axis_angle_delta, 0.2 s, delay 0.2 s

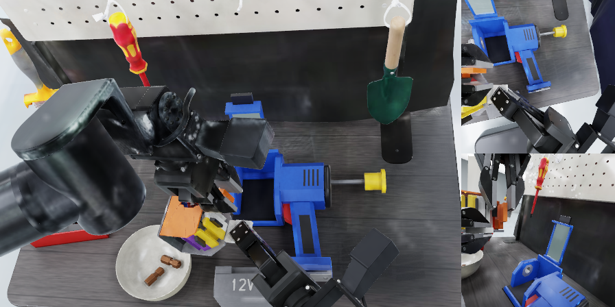R 430 -49 165, 72 67 -18, 1 -27 -96, 7. L 467 -28 209, 1 -28 -96, -99 14 -5, 22. Camera 154 -200 856, 49 23 -84, 12 -97 -19

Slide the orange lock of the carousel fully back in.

right position: -0.1 0.1 0.0; rotation: 0.60 -0.73 0.33 0.1; gripper: 0.0
left position: 0.0 0.7 2.6; rotation: 0.66 -0.30 -0.69 0.4; gripper: 2.2
